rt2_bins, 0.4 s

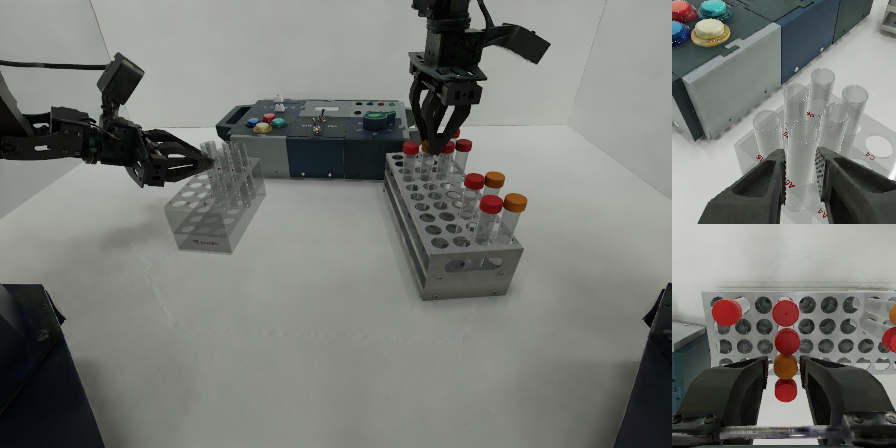R 315 -110 127, -1 -1 -100, -100 -8 1, 26. L 350 215 87, 55 -72 -42, -80 -60 -1, 15. Camera -117 8 313, 80 2 -60, 1 -100 -2

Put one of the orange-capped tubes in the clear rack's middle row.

0 128 128 128 128 129 127 216 129 128 128 128 128 127 145
